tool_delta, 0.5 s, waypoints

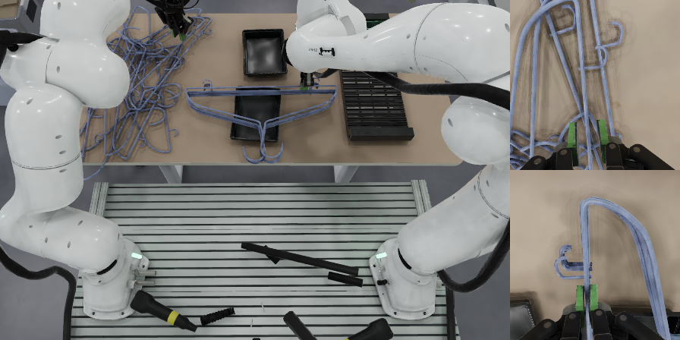R 143 863 672, 2 100 -1, 2 -1 -100, 4. L -251 884 891, 0 100 -1, 84 -1 -54, 21. Camera 945, 0 91 42, 100 0 0

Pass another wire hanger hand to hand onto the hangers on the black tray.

R500501511500500500498 L501499531500500500499
